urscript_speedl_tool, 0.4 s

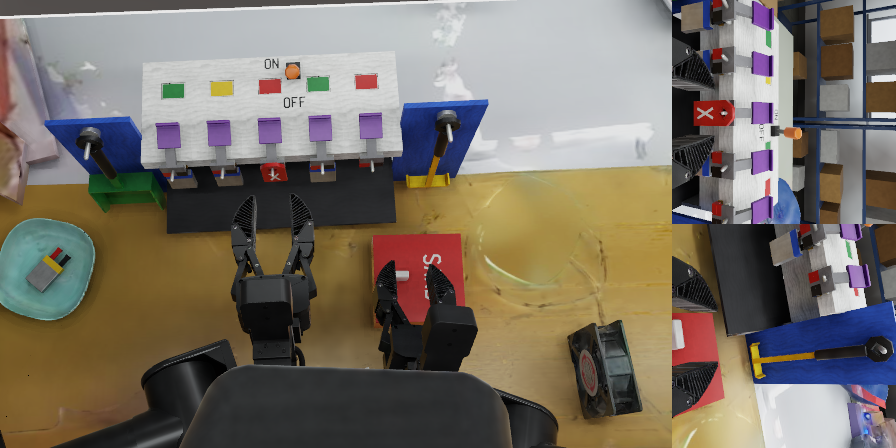R 96 955 203, -2 53 85, 99 14 -6, 45. L -76 878 269, -5 28 96, 100 0 6, 41. Camera 1104, 0 96 27, 100 0 0

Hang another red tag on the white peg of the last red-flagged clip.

speedl(in_tool([-0.141, 0.062, -0.015, -0.20, -0.78, 0.26]), a=5) # right
rq_move(145) # right
speedl(in_tool([0.000, 0.000, 0.000, 0.00, 0.00, 0.00]), a=5) # left
rq_move(155) # left
